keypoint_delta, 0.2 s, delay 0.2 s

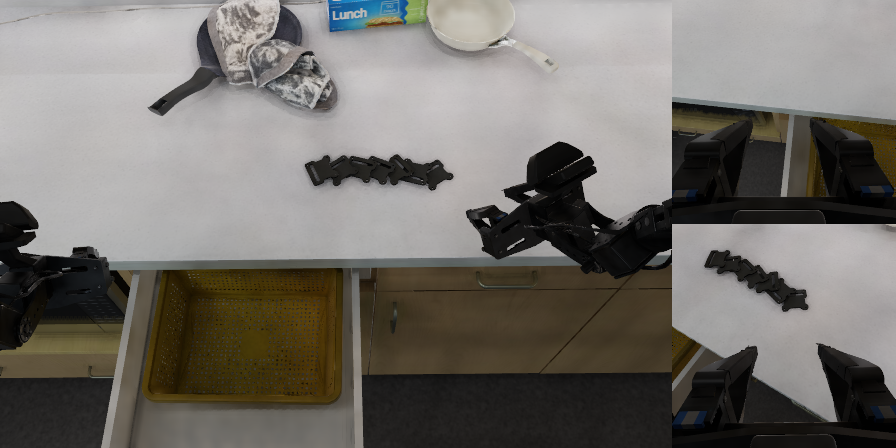R 207 735 456, -40 61 69, 86 -1 51, 63. L -369 712 362, -9 67 74, 99 1 12, 58. Camera 845, -2 87 50, 100 2 0

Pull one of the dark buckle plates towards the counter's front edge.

R493536538501500496490501496 L479506504482484518476484501
